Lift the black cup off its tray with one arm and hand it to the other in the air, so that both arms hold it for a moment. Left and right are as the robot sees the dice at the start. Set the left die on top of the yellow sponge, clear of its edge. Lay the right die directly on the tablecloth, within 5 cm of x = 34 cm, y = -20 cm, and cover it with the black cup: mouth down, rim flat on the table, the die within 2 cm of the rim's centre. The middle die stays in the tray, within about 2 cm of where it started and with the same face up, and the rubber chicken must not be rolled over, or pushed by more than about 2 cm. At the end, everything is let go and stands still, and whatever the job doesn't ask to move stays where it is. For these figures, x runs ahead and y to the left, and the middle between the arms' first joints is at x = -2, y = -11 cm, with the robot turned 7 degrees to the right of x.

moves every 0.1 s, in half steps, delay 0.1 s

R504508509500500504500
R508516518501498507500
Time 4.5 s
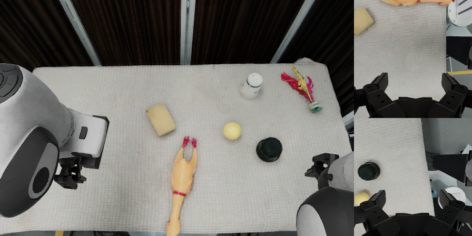C566 R574653272501600498484499401085e556568157 L449651292501600499489499401085e433567175

R517536536502496517500
R523556554500494525500
R521560553499494527500
R522568560496494528500
R520568568498494529500
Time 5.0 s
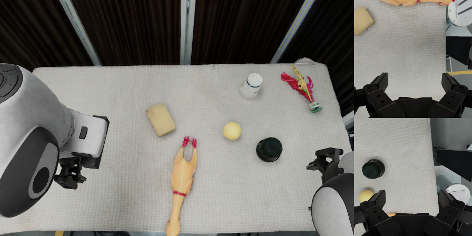C566 R579660278490600501486500401085e560564165 L449651292501600499489499401085e433567175

R519566574499494531500
R521568578499492531500
R524570581499492531500
R526570581500492530500
R528572582500492530500
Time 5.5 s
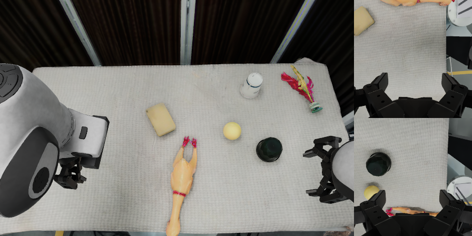C566 R583671290471596502490499401085e566561186 L449651292501600499489499401085e433567175

R528572582500492530500
R528572582500492530500
R529572580500492530500
R529572580500490530500
R528570577498490529500
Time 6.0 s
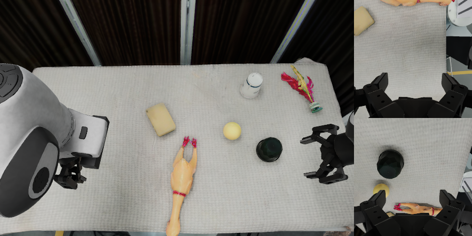C566 R588683302454589503493500400085e570563210 L449651292501600499489499401085e433567175

R521552557497492521500
R520546550498494520500
R519538545501496519500
R516530541503496520500
R515528535502496517500
